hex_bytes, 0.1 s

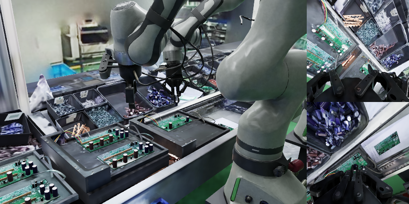R 105 443 1157, 9 95 -29, 99 -7 9, 12. L -74 351 922, 2 94 34, 2 -34 94, 88. Camera 521, 0 36 93, 100 0 0

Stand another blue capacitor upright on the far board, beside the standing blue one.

7C882E8388077337AAFF2800800800800800800000
